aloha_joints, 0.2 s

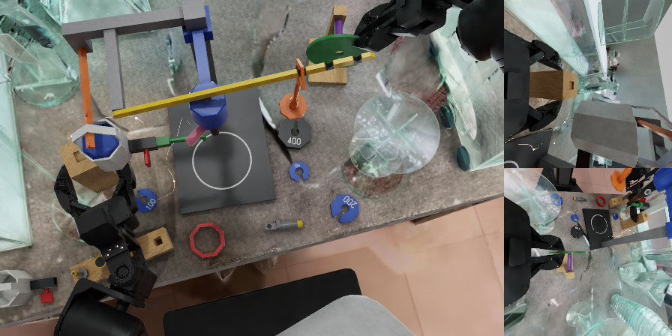R joints -58 -46 44 -81 -2 38 82, 559 -259 187, 12 49 -87, 96 -27 -2, 6. L joints 12 33 -24 -115 30 3 47, 486 259 112, 95 23 -21, 24 -97 -1, 76. Camera 200 16 977, 22 -5 -97, -23 -97 0
[0.212, 0.570, -0.424, -2.004, 0.525, 0.051, 0.823, 0.82, -1.007, -0.804, 0.766, -1.416, -0.043, 0.665, 1.438, 0.07]

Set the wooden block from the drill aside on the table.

[0.238, 0.575, -0.426, -2.035, 0.514, 0.046, 0.840, 0.85, -0.984, -0.823, 0.754, -1.467, -0.055, 0.692, 1.428, 0.00]
